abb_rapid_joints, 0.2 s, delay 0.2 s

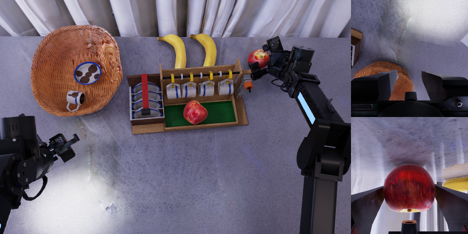R joints -15 164 134 -9 -26 -22, 686 -341 37, 77 27 -57, -33 94 0, 73. L joints 3 85 63 -45 -4 -24, 341 287 202, 39 12 -91, -46 88 -8, 46. Camera 156 18 804, 40 -5 -92, -9 -100 1
T_ROB_R: MoveAbsJ [-14.5,164.2,133.8,-9.1,-26.0,-21.8], vmax, fine, tool0;
T_ROB_R: g_MoveTo 73.4;
T_ROB_L: MoveAbsJ [2.8,85.2,63.4,-44.7,-4.5,-24.0], vmax, fine, tool0;
T_ROB_L: g_MoveTo 46.1;

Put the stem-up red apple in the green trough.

T_ROB_R: MoveAbsJ [-14.8,157.5,129.4,-11.9,-27.0,-20.5], vmax, fine, tool0;
T_ROB_R: g_MoveTo 32.8;
T_ROB_L: g_MoveTo 46.4;
